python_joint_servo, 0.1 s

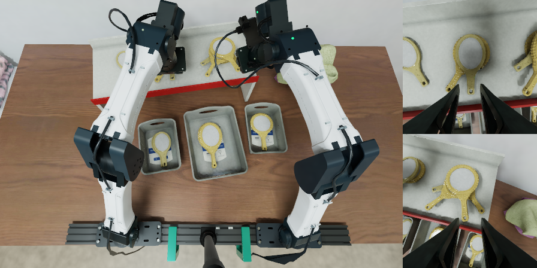R joints 16 118 122 -59 -4 -7, 502 -100 242, 53 20 -83, 39 -92 2, 39. L joints -18 125 130 -71 -8 -20, 492 127 213, 42 2 -91, 7 -100 1, 37. Camera 65 34 792, 34 -1 -94, 1 -100 1
right.servo_j([0.271, 2.060, 2.126, -1.032, -0.061, -0.115])
right.gripper.move(0.039)
left.servo_j([-0.317, 2.178, 2.271, -1.245, -0.139, -0.341])
left.gripper.move(0.037)

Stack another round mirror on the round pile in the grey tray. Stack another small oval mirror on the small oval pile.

right.servo_j([0.284, 2.187, 2.289, -1.042, -0.109, -0.167])
left.servo_j([-0.320, 2.188, 2.314, -1.262, -0.137, -0.332])
left.gripper.move(0.039)
